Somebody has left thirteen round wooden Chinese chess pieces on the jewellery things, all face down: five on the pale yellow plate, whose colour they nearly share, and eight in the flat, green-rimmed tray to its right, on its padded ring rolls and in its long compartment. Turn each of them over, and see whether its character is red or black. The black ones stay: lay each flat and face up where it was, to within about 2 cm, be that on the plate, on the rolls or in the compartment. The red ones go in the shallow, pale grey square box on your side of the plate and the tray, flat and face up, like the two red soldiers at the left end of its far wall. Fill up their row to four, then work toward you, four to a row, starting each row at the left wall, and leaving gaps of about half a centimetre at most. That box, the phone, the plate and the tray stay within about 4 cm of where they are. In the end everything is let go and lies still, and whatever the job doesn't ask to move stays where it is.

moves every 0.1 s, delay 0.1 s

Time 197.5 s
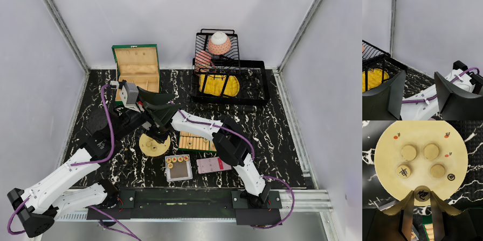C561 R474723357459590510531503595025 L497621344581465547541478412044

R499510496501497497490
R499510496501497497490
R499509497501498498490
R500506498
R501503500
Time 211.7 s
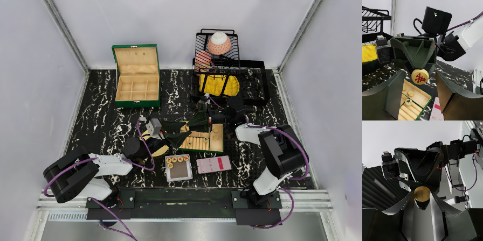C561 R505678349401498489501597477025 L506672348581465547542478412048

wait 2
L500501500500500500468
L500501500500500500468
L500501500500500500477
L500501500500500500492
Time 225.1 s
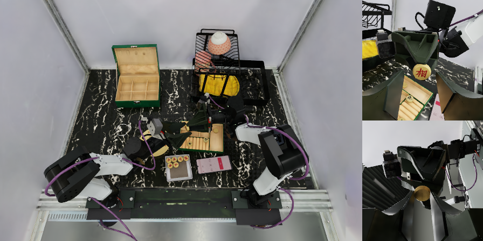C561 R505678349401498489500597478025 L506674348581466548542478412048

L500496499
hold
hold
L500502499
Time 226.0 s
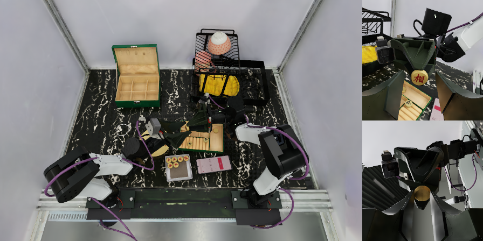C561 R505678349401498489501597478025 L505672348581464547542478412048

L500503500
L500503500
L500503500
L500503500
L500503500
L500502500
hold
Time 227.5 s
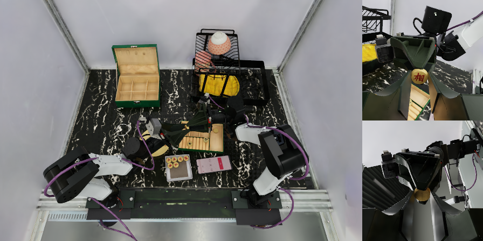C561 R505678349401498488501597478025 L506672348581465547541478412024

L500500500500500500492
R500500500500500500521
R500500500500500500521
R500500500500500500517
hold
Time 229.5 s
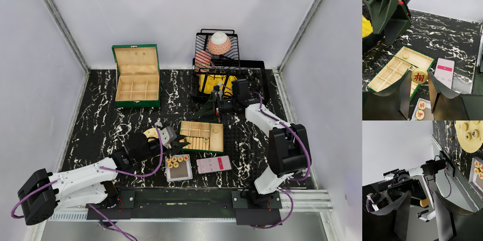C561 R517686365405529505529595488036 L508682337591512539539503408024

R576582516515509402500 L481592476498504576490
R574579513511509408500 L475583479500503572490
R565567515509509423500 L472568486502502559490
R556550522511510437500 L472555492503501546490
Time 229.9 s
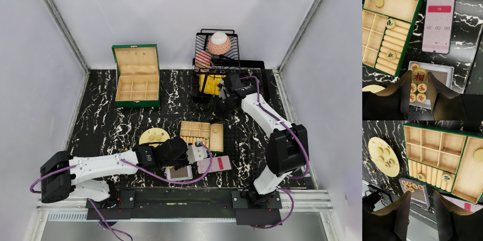C561 R533709369464591522592538496036 L511709326561573530519523405024

R544535524511509457500 L475543501503500530490
R532527523510507471500 L481533506503499518490
R520524518508506484500 L489522507503499509490
R512525513505504490500 L493517506502499505490
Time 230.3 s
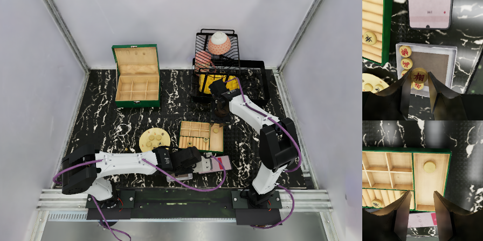C561 R543718373496596529600506493036 L506721326543585530512528405024

R506520509504503494500 L494514505502499503490
R503512509503502496500 L495512504501499503490
R501506509503502497500 L495510504501499503490
R501504508503502498500 L496509503501499503490
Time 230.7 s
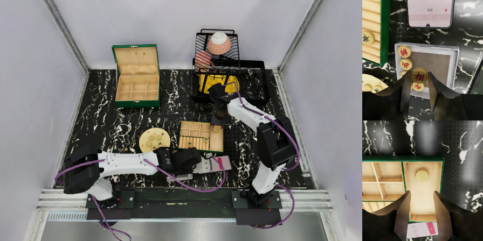C561 R544721374500595530600503492036 L506722326543585531512528405024

R501504507502502498500 L496509503501499503490
R501504506502502498500 L495509503501499503490
R501504505501502498500 L495508503501499503490
R501503503 L496505502
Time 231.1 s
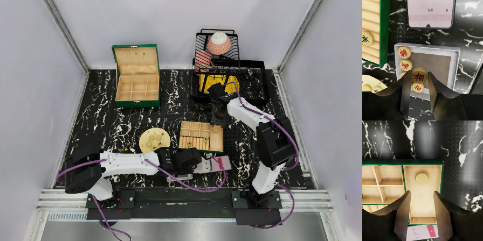C561 R544722375501595532600501492036 L505724326541586531512529405024

R500500502 L498502502
R500498502
R499498501
R499498501
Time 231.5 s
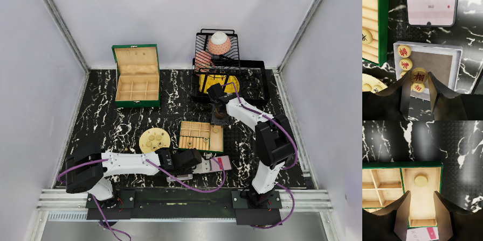C561 R544723375503595532600500490036 L505724326540586532512530405024

R499498501
R499498501
R499498501
R499498501
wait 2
R499503501 L499503501
R499508501 L499506502
R499518502 L499511504
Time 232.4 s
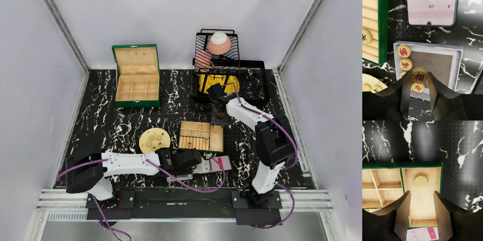C561 R544723375502595532600501490036 L505725327540586532512530405024

R499527500 L500515505
R501531497 L501515505
R502529495 L503513504
R501520497 L505508502
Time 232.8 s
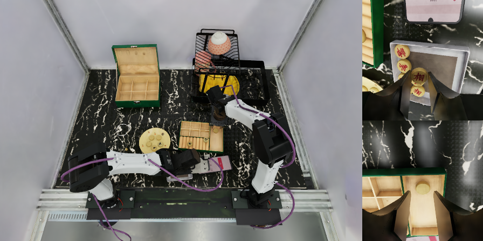C561 R544729376502595532600501490036 L503730328538587533512530405024

R500514498 L506505501
R501511496 L505502500
R502511494 L504501500
R503510493 L503500500
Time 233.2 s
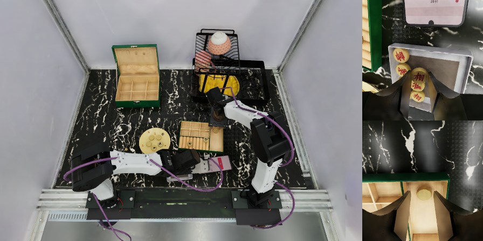C561 R543730377502594534600502490036 L504731329539586533512531406024

R503510493 L502501499
R503510493 L502501498
R503510492 L502501498
R503509493 L502501498
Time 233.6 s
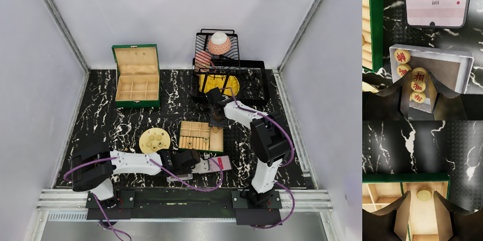C561 R544731377502594534600502490036 L504731329539586533513531406024

R501505496 L502500498
hold
hold
hold
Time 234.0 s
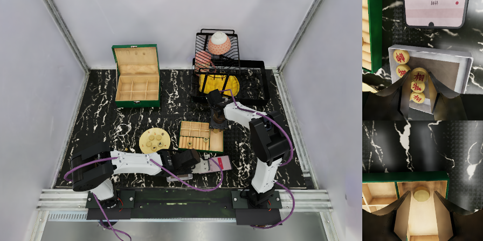C561 R544733375502595532600501490036 L504731329540586533512530405024

L499500499
L497500499
L495499499
L493500499
L493499499
L493499499
L493500499
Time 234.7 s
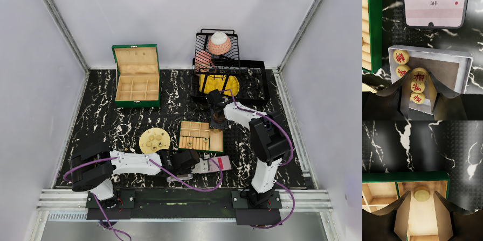C561 R544733375502595532600501490036 L504731329541585533512530406024

L493500499
R500499500500500500480 L493499499499500501514
R500499500500500500480 L493500499499500501508
R500499500500500500485 L494500499499500502506
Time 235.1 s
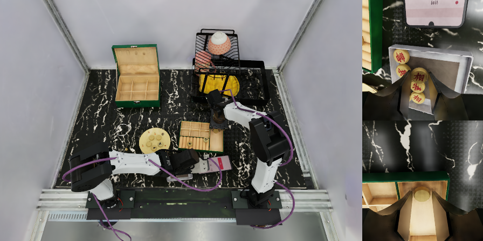C561 R544733375502595532600501490025 L504731329541585533513530406034

R500499500500500500492 L495501497
R500499500500500500492 L496501497
R500499500500500500492 L497501498
L497501498
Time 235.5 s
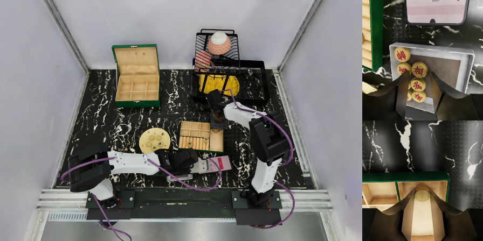C561 R544733375502595532600501490025 L503731329541585532512530405032

R500489500 L498501500
R500478500 L499501502
R500462500 L500501504
R499446502 L500501507
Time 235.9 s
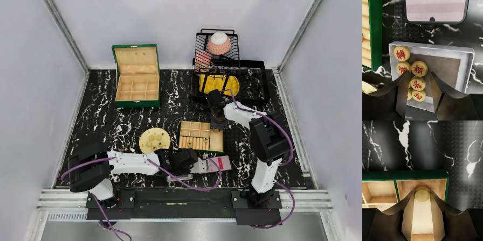C561 R544731375503595530600499490025 L503731329541586532512530405032

R496446500501499505490 L500500508
R494451496500498510490 L501500509
R487458485495496521490 L501500509
R481460479491494532490 L502500508
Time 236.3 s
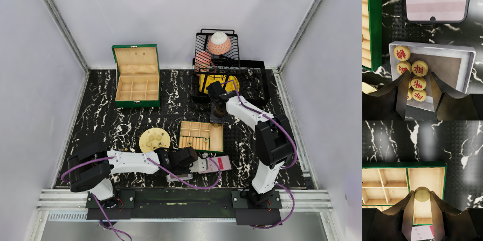C561 R541719375496595530599506492025 L502731329541586530512528405032

R471451475488492545490 L503500507
R463441472487490556490 L503500507
R454435468486488563490 L503492505
R449431463485486567490 L504484504
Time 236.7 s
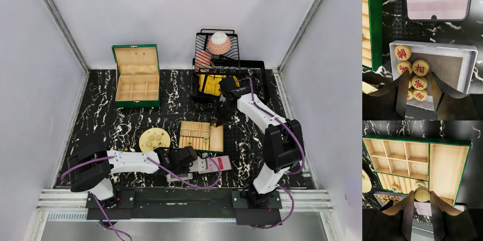C561 R535709369456588518588546490025 L502731330540587530511528405032

R448431459485484570490 L505472501
R449431456484484571490 L509460500503500497500
R453430461486486569490 L512455503504499490500
R458426467488488566490 L512456505504498484500
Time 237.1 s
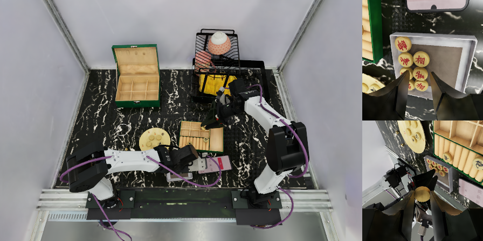C561 R521697358413549499549586482025 L500726329536589529510527404032

R463430474494490555490 L511454509504496472500
R464433475499489546490 L510452512503495462500
R468442475502490536490 L508444517502493448540
R470451470502491528490 L514431521502493437540
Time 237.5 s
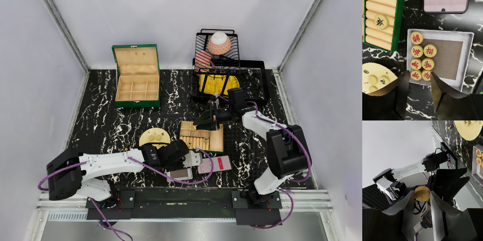C561 R512688357401517496517595475025 L496715331554577533521525406042

R476459469502491522490 L521420522504493429529
R482467471502492517490 L525412521505495425500
R490474478503493513490 L525407520506496424500
R498482488504496508490 L521401519507497423500
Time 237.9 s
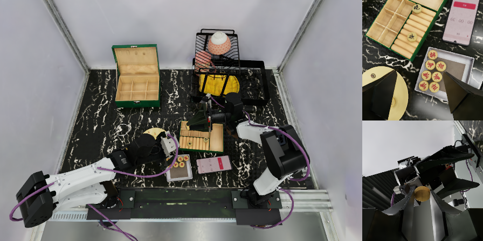C561 R505681350400502490504597474025 L494702338583536543544506410071

R503489495504498505490 L522400518508498428500
R504495496503498503490 L521399518509498431500
R504499496502499502490 L523411518509498441500
R503501496 L525421518509498450500
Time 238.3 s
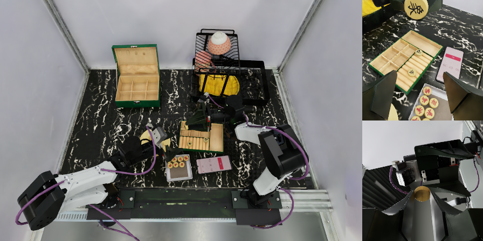C561 R504677349401498490500597477025 L499689343588500547547486413071

R503503497 L523431515510499459500
R502502499 L520440511510499468500
R501501500 L512439504511499475500
R500501500 L507440500512500479500
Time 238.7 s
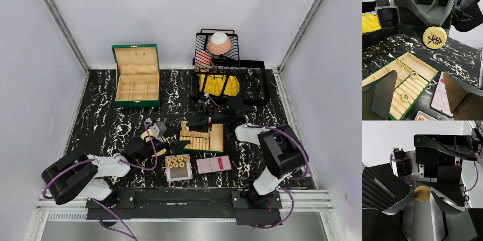C561 R505677348401497488500598478025 L505685349585482549545477414071

L503451498510500483500
L502460498508500486500
L502464498507500487500
L502466498507500488500
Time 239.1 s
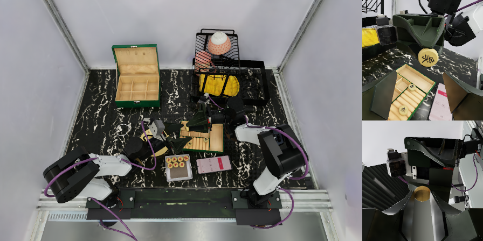C561 R505678348401497488500597478025 L505680349584476549544477413071

L502470498506500490476
L501478498505500492476
L500487498503500495483
L499493499502500497500
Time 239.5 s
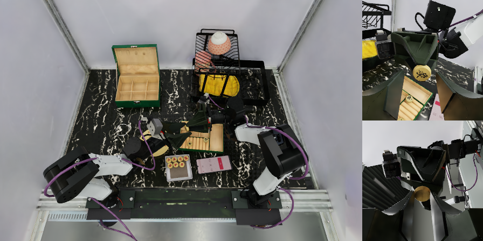C561 R505678348401497488500597478025 L506673348581466548542478412048

hold
L500502500
L500504500
L501505500
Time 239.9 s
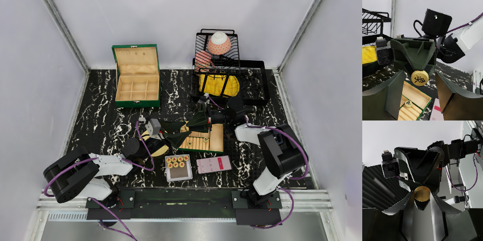C561 R505678348401497488500598478025 L505671348580464547542478412048

L500505501
L500504500
L500503500
L500502500
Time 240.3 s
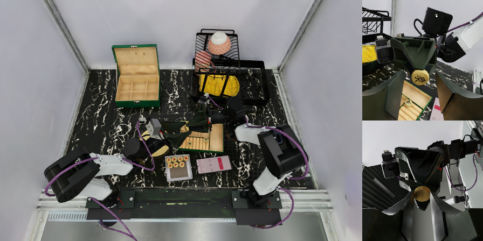C561 R505678348401497488500598478025 L506672348581464547542478412048

L500502500
L500502500
hold
hold
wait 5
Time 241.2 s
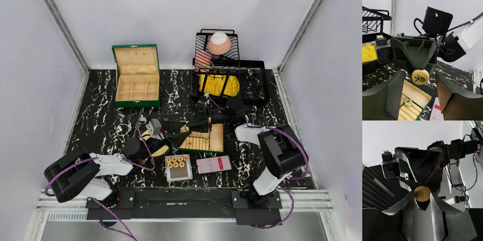C561 R505678348401497488500597478025 L506672348581465547542478412048

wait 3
L499500499
L499499499
L498499498
L498499498
L498498498
L498498498
